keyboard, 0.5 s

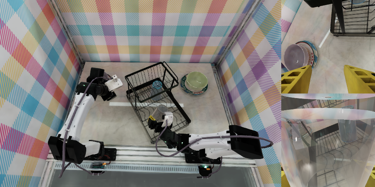R 93 803 337, -33 25 91, 92 30 25, 77. L -176 718 466, 23 83 51, 52 34 -78, 50. Camera 962, -1 85 53, 100 1 0

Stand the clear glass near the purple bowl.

R> a3 r72 w2 k11 q3 j30 x11 L> d51 r34 s41 i6 e1 l18
